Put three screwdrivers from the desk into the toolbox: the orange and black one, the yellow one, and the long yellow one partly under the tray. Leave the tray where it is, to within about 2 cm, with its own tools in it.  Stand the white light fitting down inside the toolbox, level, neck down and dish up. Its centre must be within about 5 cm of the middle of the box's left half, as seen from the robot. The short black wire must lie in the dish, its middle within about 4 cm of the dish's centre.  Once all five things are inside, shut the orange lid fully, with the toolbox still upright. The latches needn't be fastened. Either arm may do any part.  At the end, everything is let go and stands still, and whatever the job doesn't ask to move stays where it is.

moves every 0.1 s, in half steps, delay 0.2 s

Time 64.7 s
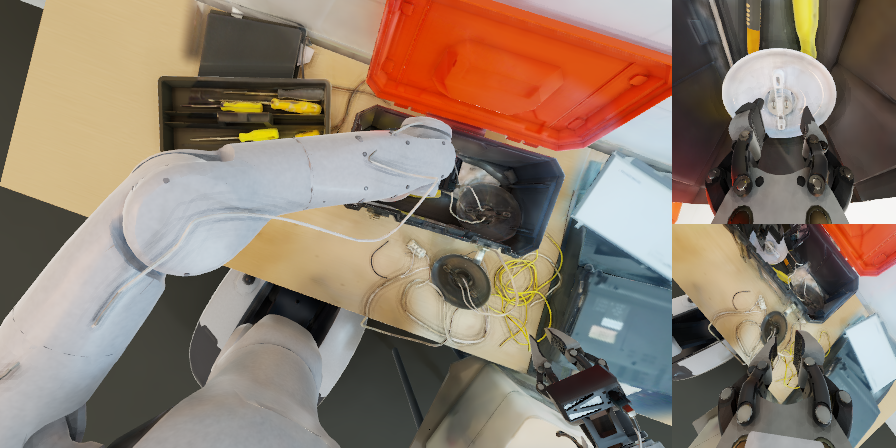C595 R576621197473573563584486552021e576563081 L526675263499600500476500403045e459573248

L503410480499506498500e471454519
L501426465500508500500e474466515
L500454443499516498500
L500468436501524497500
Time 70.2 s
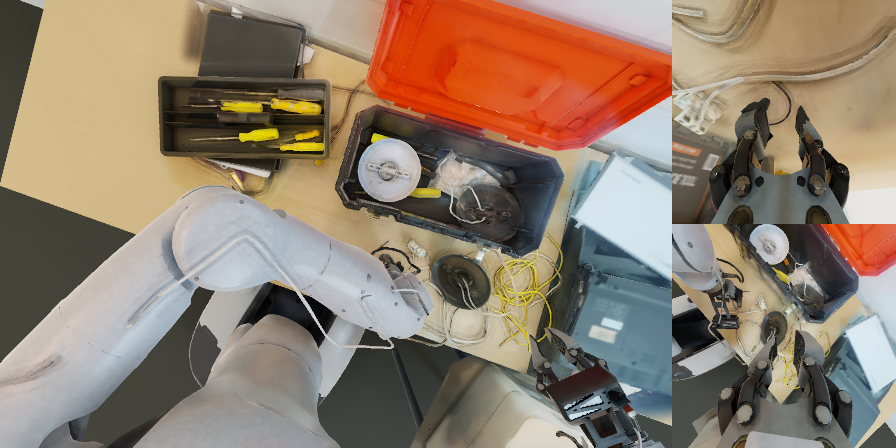C595 R576621197473573563584486552021e576563081 L522693205500600500415500447031e465588239

L499508498
hold
hold
hold
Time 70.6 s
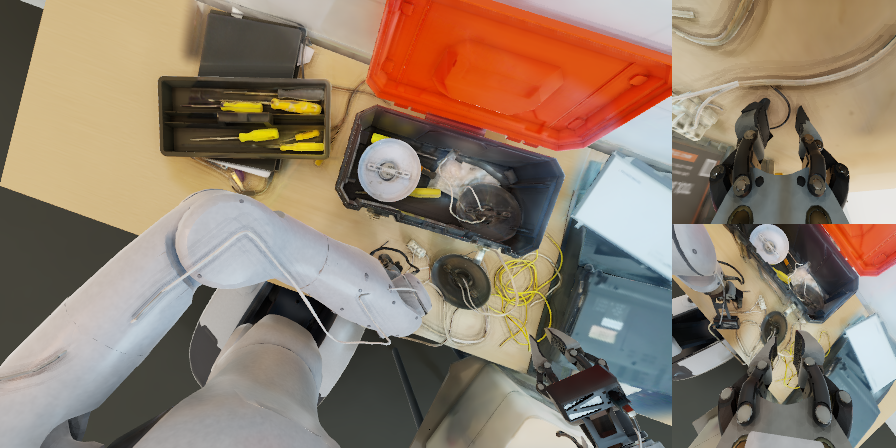C595 R576621197473573563584486552021e576563081 L522694205500600500415500447031e464590239

hold
L499502498500500500470
L499504498500500500470
L498502497500500500482
hold
L490496510
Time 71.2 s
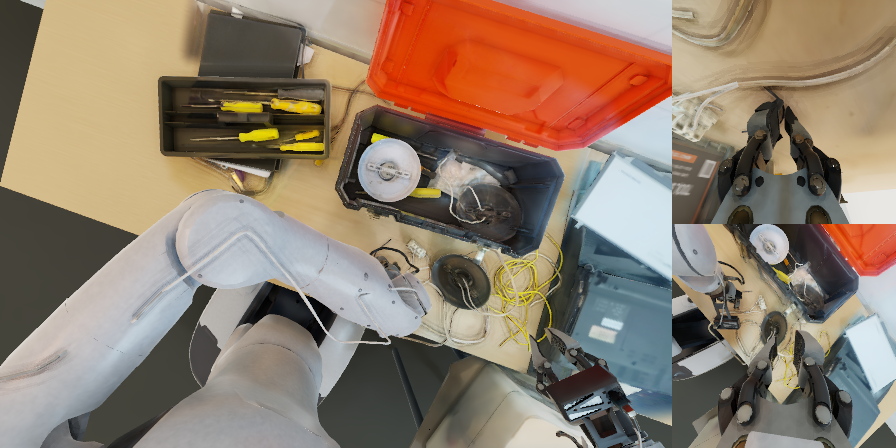C595 R576621197473573563584486552021e576563081 L522695204500600500416500446001e464590240

L478492522
L479474528
L486458524
L494436513e474476531
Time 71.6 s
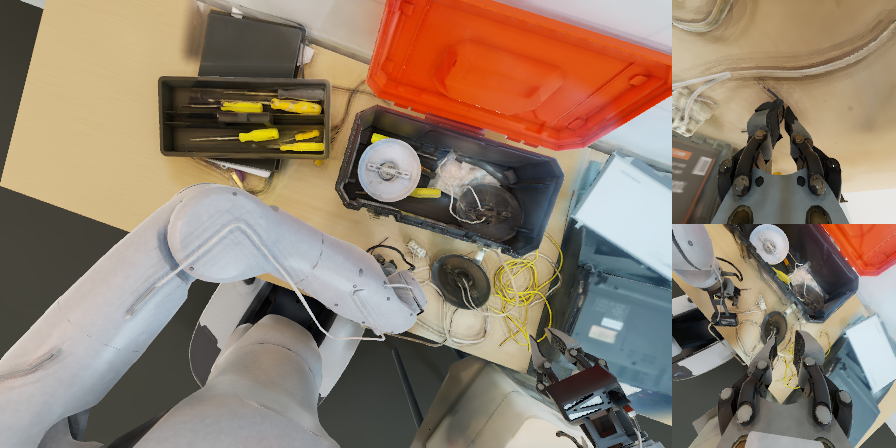C595 R576621197473573563584486552021e576563081 L518692208500600500415500447001e461587243

L497422511e473474529
L500418504
L501416506
L503448505
